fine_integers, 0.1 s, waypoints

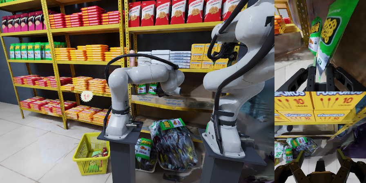R 348 -365 935, 47 0 -88, -3 -100 -2, 91. L 709 156 610, 55 82 -16, 83 -56 -1, 25. Camera -731 19 1032, 93 22 -29, 23 -97 -1
34759,-36516,93510,-30402,562,-7566,9080,70872,15602,60976,-17810,-9357,-15165,2518

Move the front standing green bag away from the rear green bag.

34758,-36515,93508,-30402,562,-7565,9080,70786,14299,61103,-17621,-9487,-15279,2464
